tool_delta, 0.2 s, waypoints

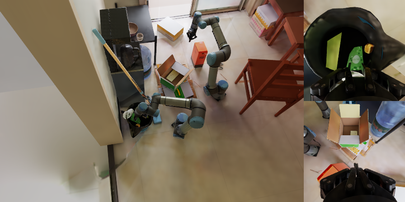R 431 1879 1723, -15 96 -25, -78 4 62, 0. L -154 1992 850, -27 96 10, -37 -1 -93, 38. Camera 2271, 0 89 46, 100 0 0

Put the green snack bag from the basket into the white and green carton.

R500500500500500500500 L509499511500500503541
